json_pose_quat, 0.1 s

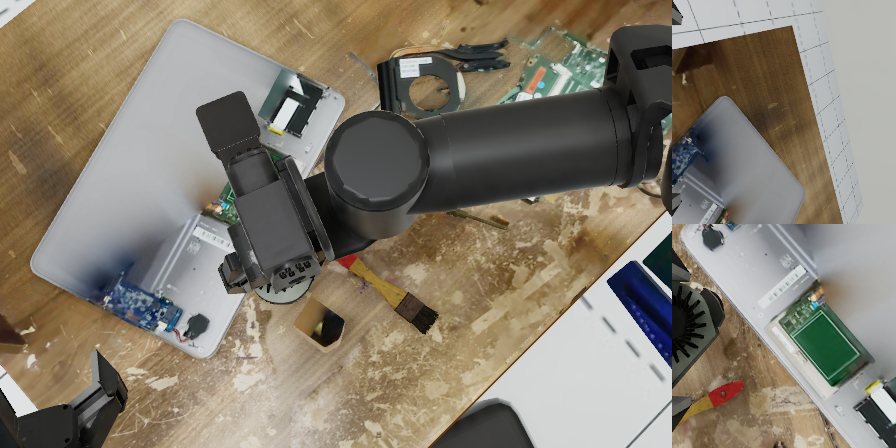R 369 -7 93, 0 0 -100, -3 -100 0, 82. L 362 237 170, 80 -8 -59, -12 -99 -2, 107. Camera 198 17 944, 21 -10 -97, -43 -90 0
{"right": {"position": [0.369, -0.007, 0.093], "rotation": [0.001, -1.000, 0.017, -0.001], "gripper": 0.082}, "left": {"position": [0.362, 0.237, 0.170], "rotation": [0.018, 0.890, -0.056, 0.453], "gripper": 0.107}}

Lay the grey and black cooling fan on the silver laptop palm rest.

{"right": {"position": [0.380, 0.021, 0.091], "rotation": [0.002, -1.000, 0.009, 0.002], "gripper": 0.069}}
